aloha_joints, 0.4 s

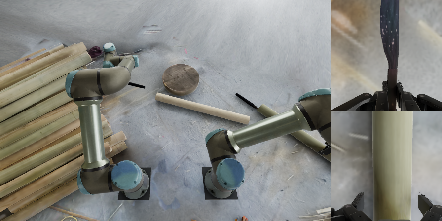R joints 6 -39 79 -130 -91 -304, 208 -928 47, 0 0 -100, 65 -76 -1, 88. L joints 95 -37 66 -119 -90 115, 763 413 95, -1 0 -100, 94 -34 -1, 17. Camera -162 35 1107, 54 2 -84, 0 -100 -2
[1.653, -0.637, 1.152, -2.073, -1.573, 2.009, 0.19, 0.113, -0.673, 1.380, -2.277, -1.580, -5.305, 1.00]

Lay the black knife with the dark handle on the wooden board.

[1.651, -0.651, 1.149, -2.062, -1.573, 2.007, 0.00, 0.113, -0.673, 1.380, -2.277, -1.580, -5.305, 1.00]
